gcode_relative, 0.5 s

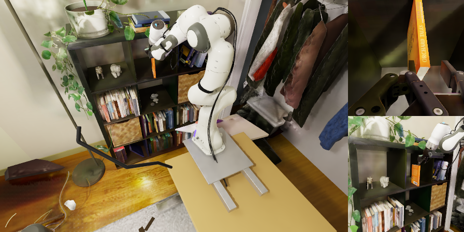R 611 119 568, 61 -6 -79, 11 99 1, 40. Camera -646 505 1211, 65 -29 -70, -40 -92 0

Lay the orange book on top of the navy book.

G91 G1 X20.7 Y-1.5 Z-27.7 A0.0 B0.0 C0.1 S40.0
